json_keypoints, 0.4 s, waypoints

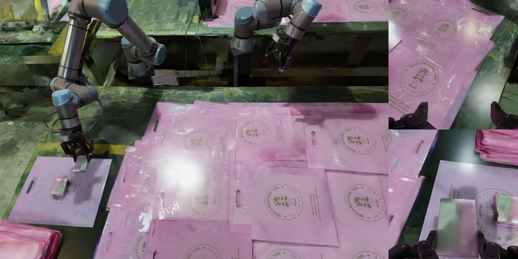R 642 -631 110, 48 -9 -87, -18 -98 1, 57. L 474 300 236, 10 -48 -87, -98 -20 0, 88. Camera 1352 -143 1147, -58 3 -82, 20 97 -11
{"right": {"points": [584.3, -619.9, 214.4, 649.0, -593.2, 109.6, 635.0, -669.3, 110.0]}, "left": {"points": [462.4, 357.2, 340.2, 421.2, 288.8, 235.7, 526.6, 310.6, 235.3]}}

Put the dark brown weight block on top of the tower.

{"right": {"points": [591.3, -656.1, 208.4, 652.8, -655.5, 103.7, 642.3, -691.1, 103.9]}, "left": {"points": [462.0, 357.5, 340.4, 420.8, 289.8, 235.5, 526.1, 311.5, 235.3]}}
